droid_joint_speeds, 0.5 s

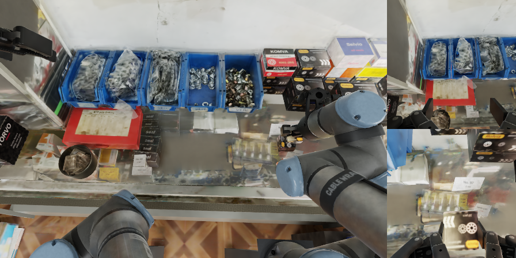R joints -76 -80 -147 -27 86 13, 396 -331 88, 30 0 -95, 0 -100 0, 51. L joints -45 -53 -111 -86 69 42, 376 321 432, 48 -3 -87, -4 -100 1, 88. Camera 58 -10 734, 48 2 -88, 3 -100 -1

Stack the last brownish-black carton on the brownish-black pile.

[0.00, -0.17, -0.07, 0.24, 0.00, 0.00, 0.88, 0.00, 0.00, 0.00, 0.00, 0.00, 0.00, 0.00]
